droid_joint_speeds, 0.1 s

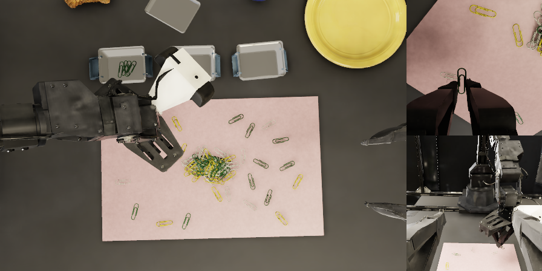R joints 1 -54 67 -2 -17 0, -3 -182 323, -2 100 8, 100 1 2, 62. L joints 9 12 20 0 61 -34, 61 107 71, -1 3 -100, -73 -69 -1, 7. Camera 3 -3 862, 7 2 -100, 0 -100 -2

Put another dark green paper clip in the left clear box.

[0.00, 0.00, 0.00, 0.00, 0.00, 0.00, 0.01, 0.41, -0.06, 0.05, 0.00, 0.00, -0.25, 0.93]
